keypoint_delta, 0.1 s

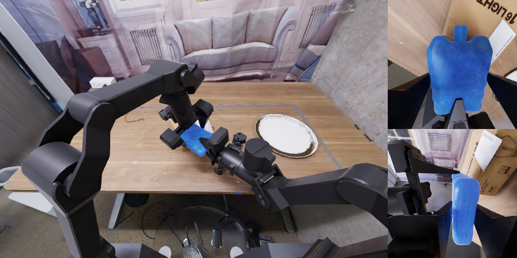R 24 400 313, -71 12 69, 18 98 1, 23. L -8 398 343, 21 97 8, 67 -21 71, 85. Camera 542, -1 73 69, 100 1 0

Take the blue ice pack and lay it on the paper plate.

R500500500504522500496478500 L500500500494502493506498507
